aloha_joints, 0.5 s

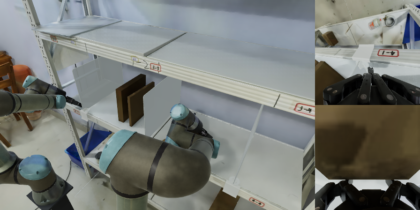R joints 98 -79 114 -161 -110 26, 616 -224 18, 59 -26 -77, 40 92 0, 88. L joints 119 -95 129 -149 -131 30, 422 539 31, 58 -41 -70, 26 91 -32, 0. Camera -161 -411 778, 68 43 -60, 53 -85 0
[2.080, -1.655, 2.255, -2.595, -2.279, 0.517, 0.00, 1.712, -1.376, 1.994, -2.815, -1.924, 0.449, 1.00]

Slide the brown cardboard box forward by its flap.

[2.080, -1.655, 2.255, -2.595, -2.279, 0.517, 0.00, 1.746, -1.426, 2.055, -2.822, -1.933, 0.462, 1.00]
